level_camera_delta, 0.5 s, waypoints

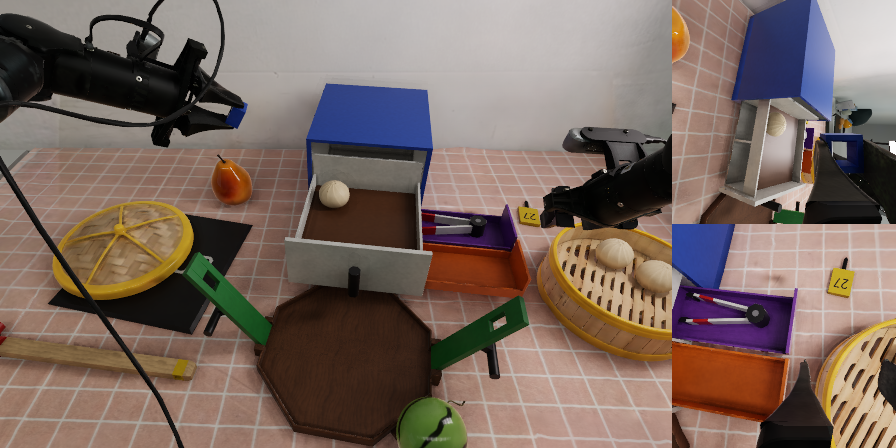R 339 380 435, -6 85 53, 100 6 2, 56. L -144 253 509, 73 49 47, 53 -85 6, 28. Camera 510, 1 67 74, 100 -1 0

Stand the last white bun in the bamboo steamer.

R301485554502463497501 L500500500500500500495
